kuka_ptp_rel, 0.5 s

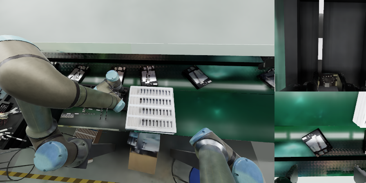R joints 46 -127 111 -96 -71 -40, 373 -469 543, 46 0 -89, 0 100 1, 88. L joints 50 -57 126 -162 -89 -37, 461 210 29, 5 0 -100, 3 100 0, 32. Camera 80 5 886, 43 7 -90, 7 -100 -4

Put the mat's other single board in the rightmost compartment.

L: PTP_REL {A1 0.68, A2 -7.97, A3 1.55, A4 6.25, A5 0.00, A6 0.67}
L: GRIP(47.8)
